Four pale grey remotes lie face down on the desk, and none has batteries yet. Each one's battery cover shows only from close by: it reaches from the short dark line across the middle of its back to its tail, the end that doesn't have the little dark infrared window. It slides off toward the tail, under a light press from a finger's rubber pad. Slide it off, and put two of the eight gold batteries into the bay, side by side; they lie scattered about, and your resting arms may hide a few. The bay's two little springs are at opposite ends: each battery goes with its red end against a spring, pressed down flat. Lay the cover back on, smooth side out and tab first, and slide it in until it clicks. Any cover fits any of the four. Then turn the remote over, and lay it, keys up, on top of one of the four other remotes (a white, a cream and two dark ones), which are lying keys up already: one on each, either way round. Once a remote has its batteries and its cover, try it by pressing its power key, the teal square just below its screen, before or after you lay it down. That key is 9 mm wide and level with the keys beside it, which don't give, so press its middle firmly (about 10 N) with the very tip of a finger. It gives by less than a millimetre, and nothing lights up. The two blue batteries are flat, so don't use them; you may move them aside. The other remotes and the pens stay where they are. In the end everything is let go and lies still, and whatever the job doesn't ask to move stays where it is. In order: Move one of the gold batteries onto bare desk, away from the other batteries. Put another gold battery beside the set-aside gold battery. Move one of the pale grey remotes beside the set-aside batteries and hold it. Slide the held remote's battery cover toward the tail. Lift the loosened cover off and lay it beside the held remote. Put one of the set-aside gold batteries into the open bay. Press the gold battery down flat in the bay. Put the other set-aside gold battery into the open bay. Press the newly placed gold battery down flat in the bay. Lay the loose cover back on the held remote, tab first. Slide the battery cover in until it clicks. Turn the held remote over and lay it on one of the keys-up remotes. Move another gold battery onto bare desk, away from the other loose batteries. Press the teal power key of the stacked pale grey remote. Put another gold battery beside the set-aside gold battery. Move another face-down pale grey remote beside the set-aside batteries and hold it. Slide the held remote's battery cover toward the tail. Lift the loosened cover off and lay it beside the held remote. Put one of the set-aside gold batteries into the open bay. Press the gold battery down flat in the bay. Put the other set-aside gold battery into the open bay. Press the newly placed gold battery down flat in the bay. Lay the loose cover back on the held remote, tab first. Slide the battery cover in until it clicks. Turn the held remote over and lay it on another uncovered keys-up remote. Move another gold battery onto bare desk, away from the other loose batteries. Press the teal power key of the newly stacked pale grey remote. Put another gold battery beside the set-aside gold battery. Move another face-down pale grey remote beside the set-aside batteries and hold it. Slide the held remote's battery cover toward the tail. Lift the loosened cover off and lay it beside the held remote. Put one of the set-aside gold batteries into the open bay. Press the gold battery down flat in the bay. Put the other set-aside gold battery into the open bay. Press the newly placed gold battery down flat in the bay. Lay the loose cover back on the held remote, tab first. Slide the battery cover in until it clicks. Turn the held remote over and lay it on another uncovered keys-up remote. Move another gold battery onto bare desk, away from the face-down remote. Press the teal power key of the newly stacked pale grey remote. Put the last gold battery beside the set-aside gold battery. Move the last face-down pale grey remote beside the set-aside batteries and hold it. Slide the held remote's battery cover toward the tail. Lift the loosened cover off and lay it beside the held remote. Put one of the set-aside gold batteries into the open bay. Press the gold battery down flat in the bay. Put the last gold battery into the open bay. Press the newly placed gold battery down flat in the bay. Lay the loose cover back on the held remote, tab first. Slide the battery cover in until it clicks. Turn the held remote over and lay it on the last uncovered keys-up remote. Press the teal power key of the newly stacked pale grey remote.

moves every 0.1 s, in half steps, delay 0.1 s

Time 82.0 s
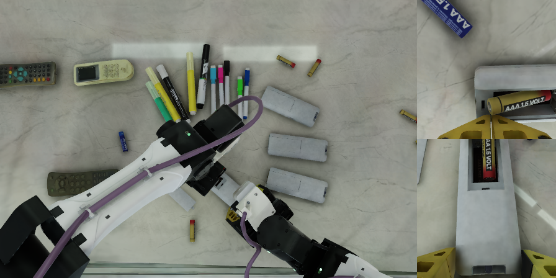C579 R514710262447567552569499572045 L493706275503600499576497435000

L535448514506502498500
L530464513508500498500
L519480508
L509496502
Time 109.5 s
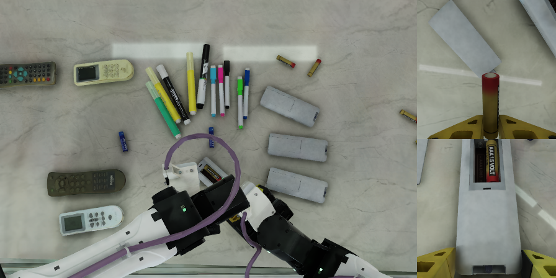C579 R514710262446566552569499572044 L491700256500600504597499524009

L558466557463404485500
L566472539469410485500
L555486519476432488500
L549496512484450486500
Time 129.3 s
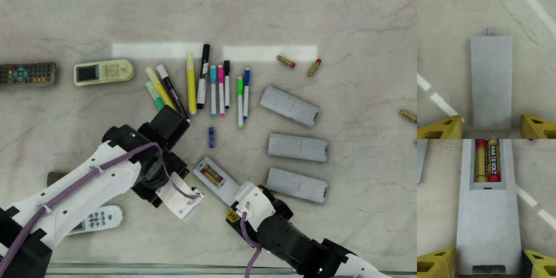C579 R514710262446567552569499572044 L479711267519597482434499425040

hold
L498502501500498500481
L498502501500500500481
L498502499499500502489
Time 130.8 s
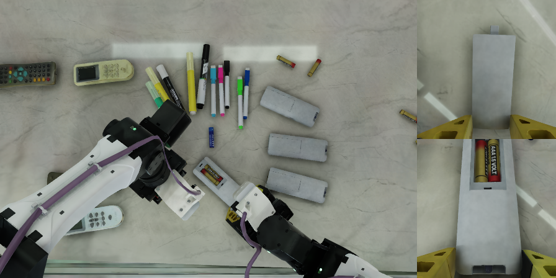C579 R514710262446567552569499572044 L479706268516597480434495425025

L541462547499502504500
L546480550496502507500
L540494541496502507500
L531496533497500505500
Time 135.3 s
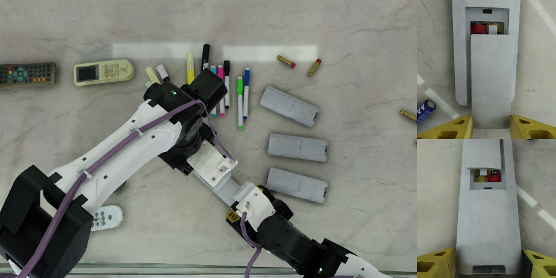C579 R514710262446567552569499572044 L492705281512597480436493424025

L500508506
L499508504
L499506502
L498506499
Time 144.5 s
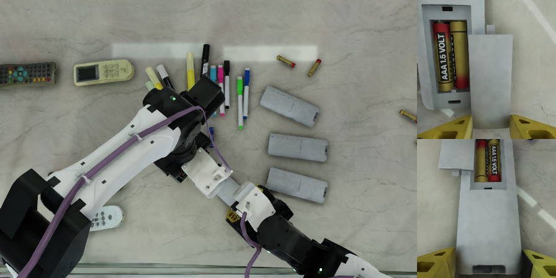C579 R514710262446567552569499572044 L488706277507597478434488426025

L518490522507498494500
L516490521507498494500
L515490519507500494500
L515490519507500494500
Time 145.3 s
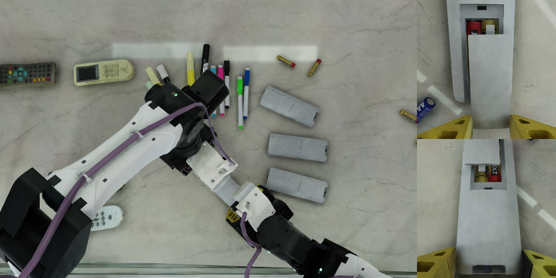C579 R514710262446567552569499572044 L491705281510598482433494426025

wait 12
L498502499
L500502500
L500506500
L502508501501502504500
L503506503
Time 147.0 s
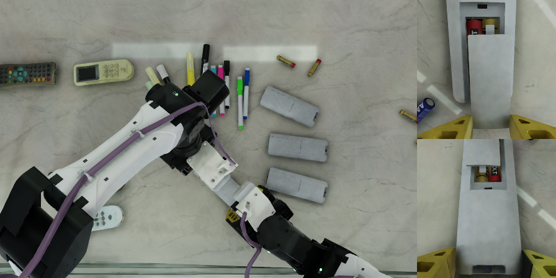C579 R514710262446567552569499572044 L491705281509598482433493426025

L503504505
L503502503
L502504501
L502504499
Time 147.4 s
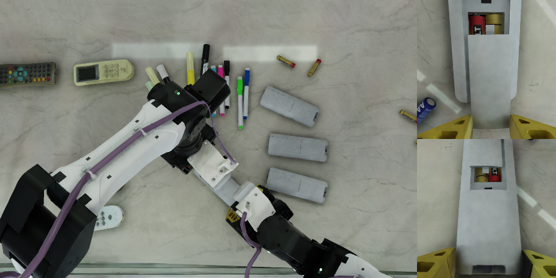C579 R514710262446567552569499572044 L491706282508598483433493426025

L502504499
L502504499
L502504499
L502504499
L502504499
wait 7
L495482495
L489460488
L475460474495500503500
L462458458491500506500
L471458466497500503500
L481460476501500498500
L491484488499500498500
L494508491496500501500
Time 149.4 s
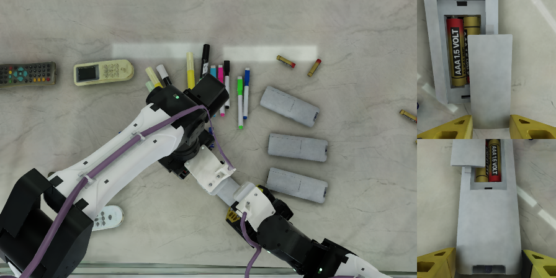C579 R514710261446567552569499572044 L489705279505598481433490427025

L505502505501500496500
L515496517504500493500
L515490517504500493500
L515490517504500493500
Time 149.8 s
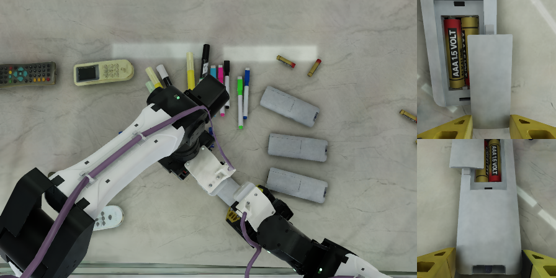C579 R514710261446567552569499572044 L489706279505598481433489427025

L509490512504500493500
L508490508503500495500
L506490509503500495500
L506490509503500495500
L506490507503500495500
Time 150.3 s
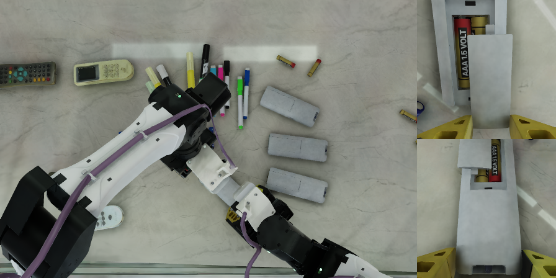C579 R514710261446567552569499572044 L490706280506598482433490427025

L506490507
L503492503
L503492503
L500494500
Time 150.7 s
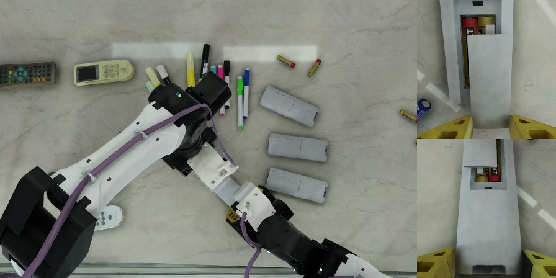C579 R514710261446567552569499572044 L491706281507598483433492427025

L500494500
L502494499
L502494499
L502494499
L502494499
L502494499
L502494499
L502494499
L502494499
L501494498
L501496498
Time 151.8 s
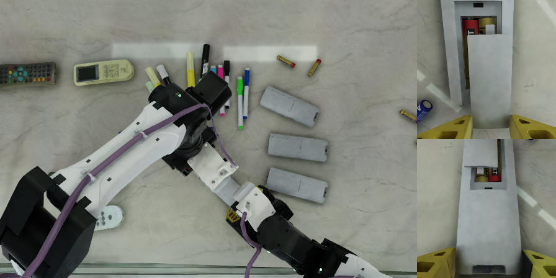C579 R514710261446567552569499572044 L491706281507598483432492427025

L499496498
L500496500
hold
hold
hold
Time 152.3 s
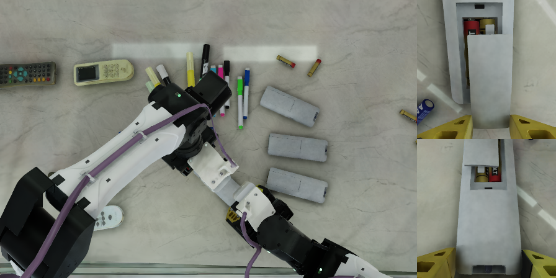C579 R514710261446567552569499572044 L491705281508598483432493427025

hold
L501500502501498502500
L501502504503498503500
L502504506
L500508506503498505500
L500510506503498505500
L500512506503498505500
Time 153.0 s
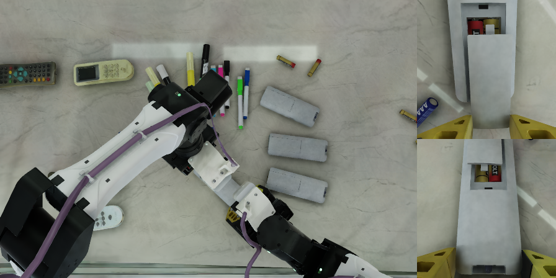C579 R514710261446567552569499572044 L492705281508598484432493427025

L500512506503498505500
L500512506503498505500
L500512506503498505500
L500512506503498505500
L499512504503498505500
L497512505502498506500
L497512503
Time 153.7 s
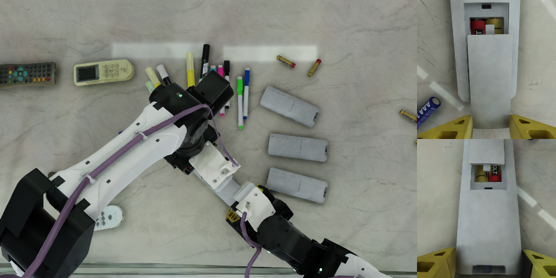C579 R514710261446567552569499572044 L492705281508599485432494427025

L497512503
L498514499
L498512499
L499508498
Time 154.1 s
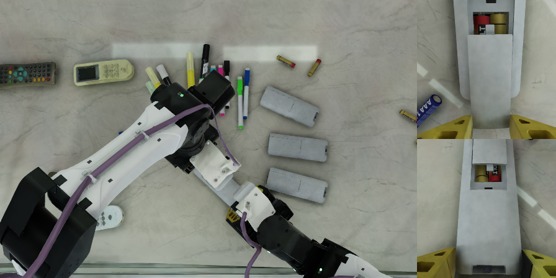C579 R514710261446567552569499572044 L492705282506599486433494426025

L499504498
L497504497
L497504497
L497504497
L497504497
L497504497
L497504497
L497504497
L497504497
L497504497
L497504497
L497504497
L497504497
L497504497
L492482492
L484460488
L481450482
L477440477
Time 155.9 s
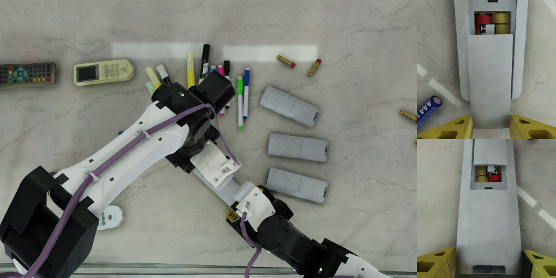C579 R514710261446567552569499572044 L492706282506599485433493426025

L487440481501500498500
L498442492510500491500
L501472498507500494500
L501500498501500498500
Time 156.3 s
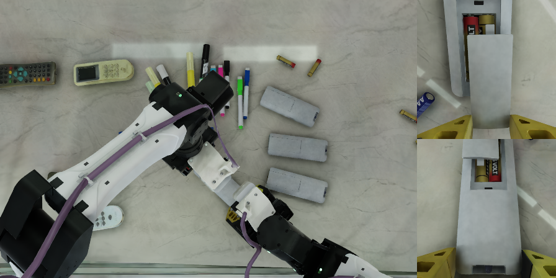C579 R514710261446567552569499572044 L490704281505599484433492426025

L505506503
L507508504
L507504502
L507496504
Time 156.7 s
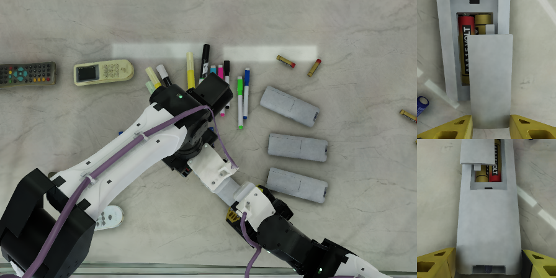C579 R514710261446567552569499572044 L490705280505599484433491426025

L505490503
L505490503
L505490503
L505490503
L504490501
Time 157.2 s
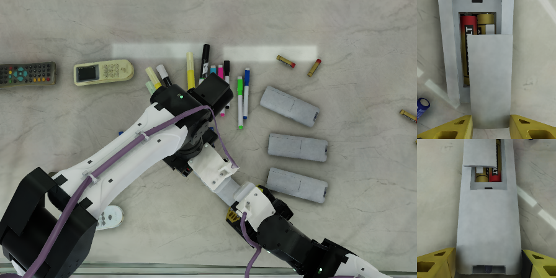C579 R514710261446567552569499572044 L490706281505599484433491426025

L504490501
L502490501
L502490501
L502490501
L502490501
L502490501
L502490499
L502490501
L502492499
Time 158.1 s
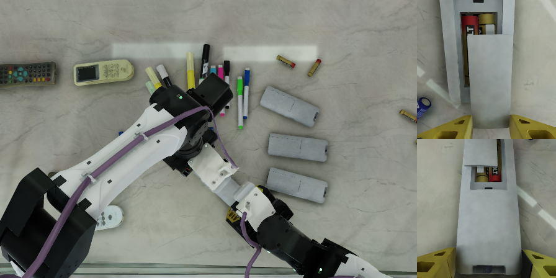C579 R514710261446567552569499572044 L491706281505599485433492426025

L502496499
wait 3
L502502499501502502500
L504502501
L505504503
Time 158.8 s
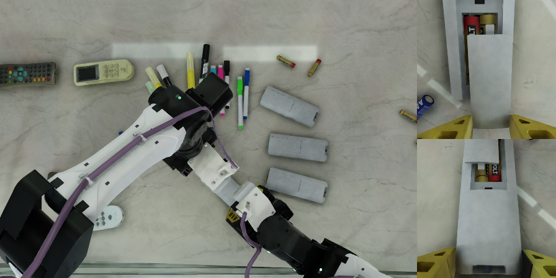C579 R514710261446567552569499572044 L491705281506599485433493426025

L503506505501502504500
L502508508
L503510510
L503510510
L503512512
L505512511
L503512512
L503512512
L503512512
L503512512
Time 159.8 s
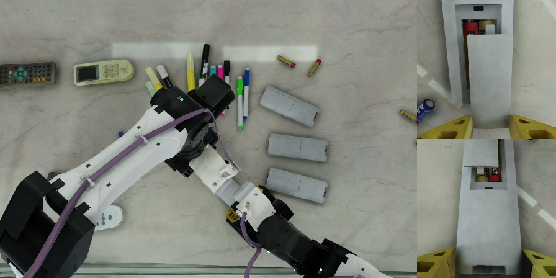C579 R514710261446567552569499572044 L491705281506599486432493427025

L502514508
L497514503
L494510502
L497504503
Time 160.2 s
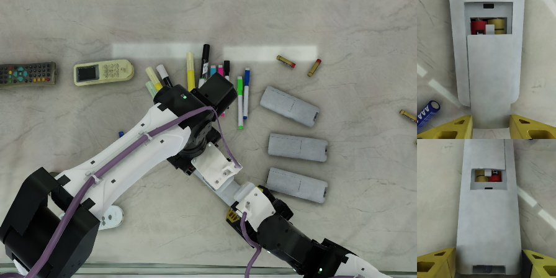C579 R514710261446567552569499572044 L492706282505599486432493427025

hold
hold
hold
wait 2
L498502499501500502514
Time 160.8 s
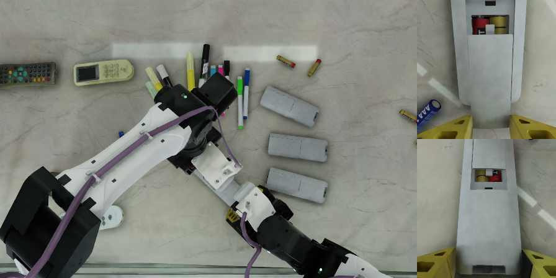C579 R514710261446567552569499572044 L492706282505599486432493427025

L498502499501500502511
L499500498500500500506
L501498498
L501498498
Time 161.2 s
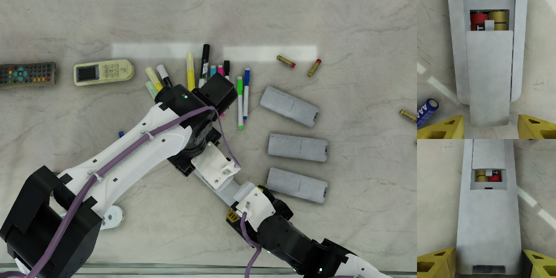C579 R514710261446567552569499572044 L492707282504599486432492427036

L501498498
L498500501499500496500
L495500503500500494500
L487504514499498488500
L480508520497500482500
L476506521497500480500
L478502518496500478500
L484498502499502482500
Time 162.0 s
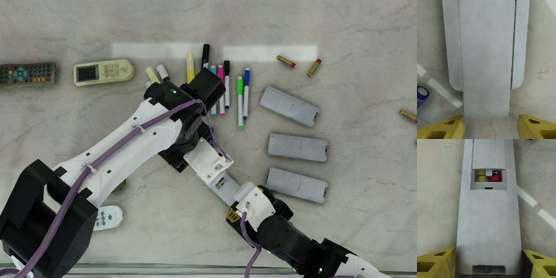C579 R514710261446567552569499572044 L488709284507599485433493426036

L489492488500504484500
L489488480502504485500
L483488473501504487500
L489488474501502489500
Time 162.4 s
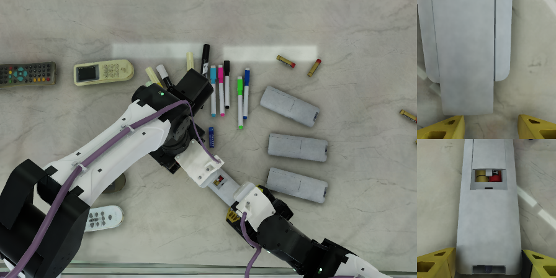C579 R514710261446567552569499572044 L485711283510598485433495426036

L496488476499502490500
L510488477500500492500
L522488472500500492500
L528488466497500490500
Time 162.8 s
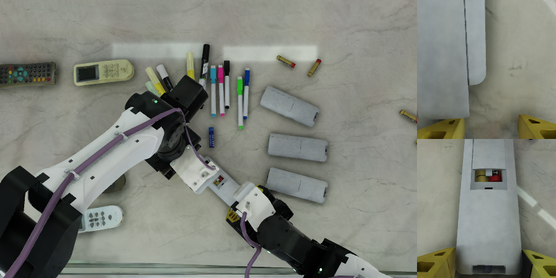C579 R514710261446567552569499572044 L484711281511598485432496427036

L536488462497498488500
L537486461492496484500
L537484459489496480500
L538484457484496477500
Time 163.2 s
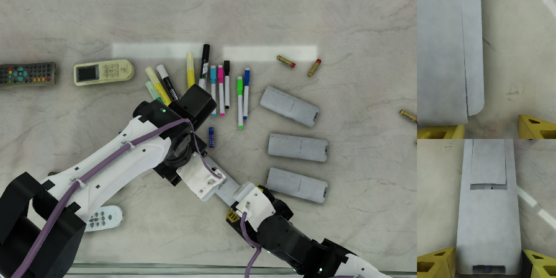C579 R514710261446567552569499572044 L487711278511598485432497427036

L540484455483498475500
L538484457483500475500
L540482455483502473500
L538484455481502476500
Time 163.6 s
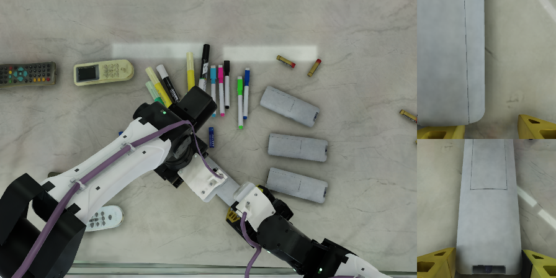C579 R514710261446567552569499572044 L488711277513598484433497426036

L538482455481502476500
L538482455481502476500
L538482455481502476500
L538482455481502476500
L538482455483504475500
L538482455481504476500
L538484455481504476500
L530484463484502479500
L524484471487502481500
L509480485490502486500
L491476498491504490500
L487456507495504487500
L485436514498504486500
R500484500497502497490 L490418517510502477500
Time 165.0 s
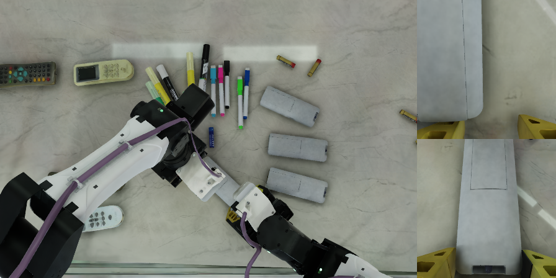C579 R514710261446567552569499572044 L487710277514597483433497426036

R500468500497502495490 L497402511523502467500
R492440494489498505490 L496398493536504457500
R484422488480496518490 L491412482545504451500
R462390497466498550490 L486426479551504450500
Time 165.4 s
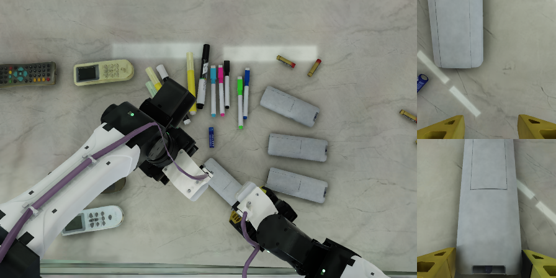C579 R517708260451572549570499572044 L484699277525597494433513427036

R440360507455500580490 L490426486554502447500
R430336526445506605490 L505418505562500443500
R426318534439506621490 L520408522568498437500
R434326540430504619490 L537402540569492432500
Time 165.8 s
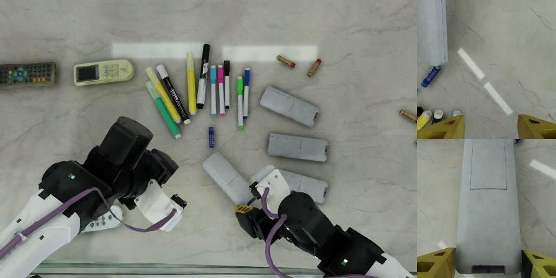C579 R517699262438569537573535559044 L479691271544589516439542433036

R439330545427502618490 L546396550570488428500
R448324553426494614490 L551394555564486428500
R458318554427490610490 L550392551559486427500
R469326556431488599490 L549390545556488428500
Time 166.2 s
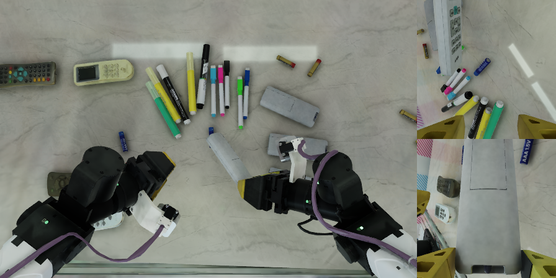C579 R516689270416549523553583515044 L482684274562567541457572446036

R479340553434488587490 L544388540554490428500
R486378541447490565490 L540386533550492429500
R491410529457494548490 L535384530550494431500
R489422515482490534490 L531396525543496435500
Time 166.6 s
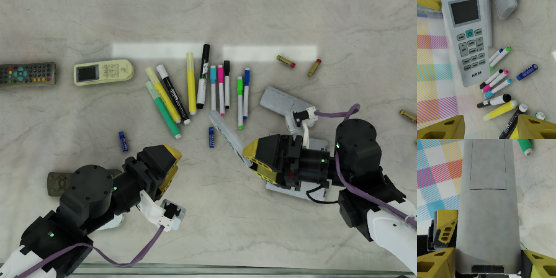C579 R515680279405527516522593470044 L486679278572543554480588458036

R487426512503490526490 L525404518540498440500
R486424510518488522490 L525418518534498448500
R486426510525488518490 L527432518527500454500
R488430509527488518490 L533452523520500464500
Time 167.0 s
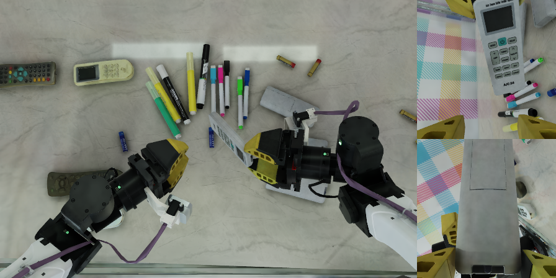C579 R515679279404524514515588455044 L489676281577526559495594465036

R488432509529488517490 L536466526512498474500
R490438509529490515490 L533460524513498478500
R494452508526492512490 L530442529515498479500
R497466505519496508490 L518432528519496478500
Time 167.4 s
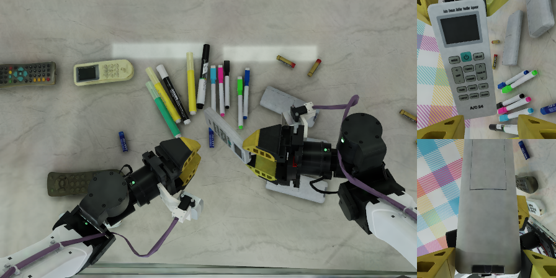C579 R514674280402518511512591460044 L495682283579524557499593463036

R499478504514498505490 L510434522518494481500
R499488502509500502490 L504440515516496481500
R501494502 L504442514516496481500
R501496502 L504442514516496481500
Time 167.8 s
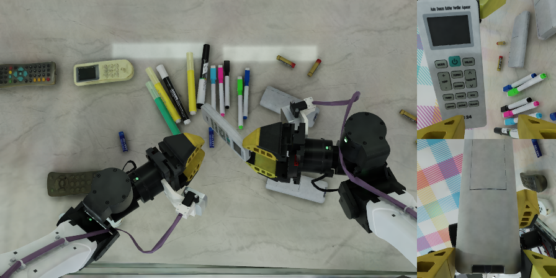C579 R514671281402515510511593466044 L497680284579522557500593464036

L504442514516496481500
L504448514514496484500
L503458510512498489500
L502470506508498492500
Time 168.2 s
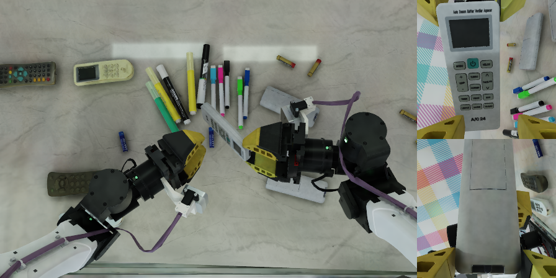C579 R514671281402515510510593466044 L497676286579516559505594468036

L499482502505498495500
L499488502
L500494500
hold
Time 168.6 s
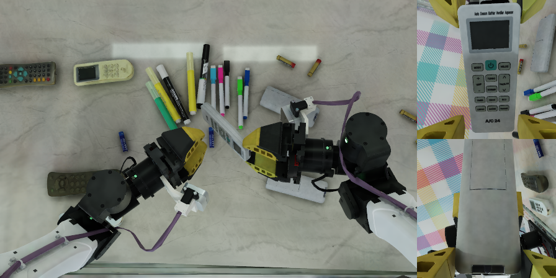C579 R514670281402514510510594467044 L497674286579512560509595470036

hold
R501504502
hold
hold
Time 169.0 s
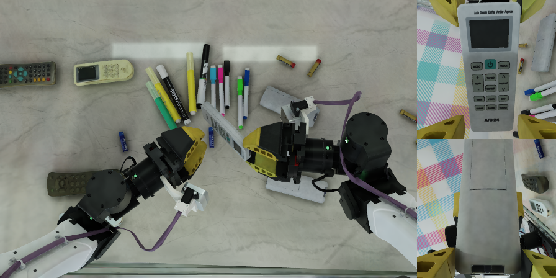C579 R514670281402514510510594467044 L497673287579512560509595470036

hold
hold
hold
L499500498501500502540
L499500498501500502540
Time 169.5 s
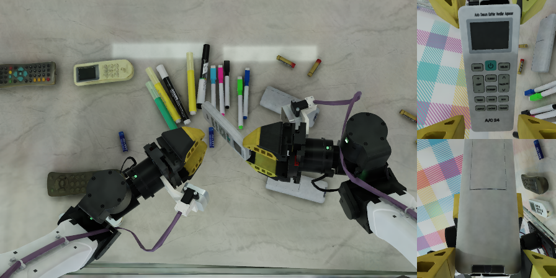C579 R514670281402515511510594467044 L497673286579512560509595470036

L502502501499500502526
L505508505497500503506
L511512510496498501500
L514514515494496502500
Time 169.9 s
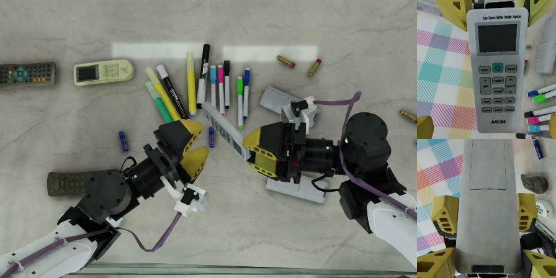C579 R514670281402515511510594467044 L498672287579510560510595472081

L519522518492496502500
L520526522490496503500
L523528525491496504500
L525528525493498504500
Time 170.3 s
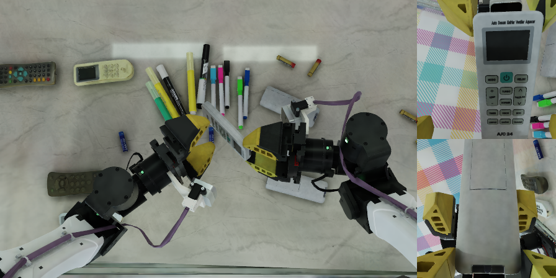C579 R514670281402515511510594467044 L501671289579509561511595472081

L525530525493498504500
L522534521491498506500
L517530516493498504500
L514526513493500504500
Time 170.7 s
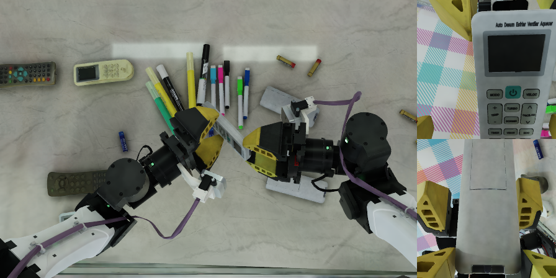C579 R514670281402515511510594467044 L504671292578509562511595472081

L508532508493500504500
L506530507493500506500
L503528505493500506500
L503526503493500504500
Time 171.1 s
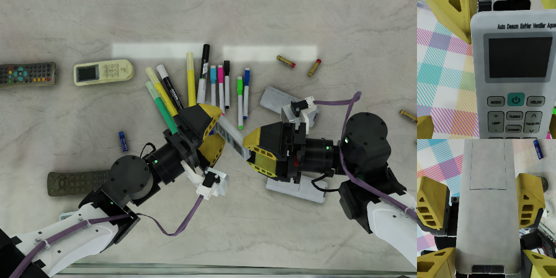C579 R514670281402515511510594467044 L505671293578509562512595471081

L503526503493500504500
L503528503493500506500
L501524504495500505500
L501518502
